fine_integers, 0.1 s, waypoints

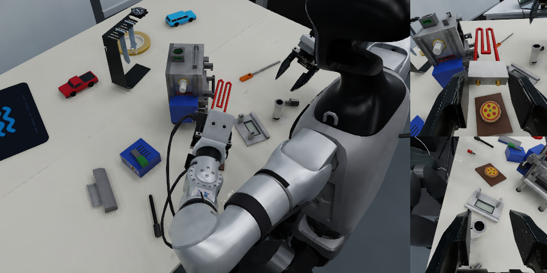R 183 -161 127, 12 86 -49, 98 -4 17, 42. L 213 72 159, 53 -83 -21, -85 -49 -20, 40. Camera -78 437 711, 40 -46 -79, -75 -66 0
18332,-16128,12735,-15745,-16781,-10935,4205,21294,7225,15889,17444,-12092,15854,3975

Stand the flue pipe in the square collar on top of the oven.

17225,-17524,10602,-17249,-14979,-11163,4223,22217,12301,14457,18686,-10351,15199,0
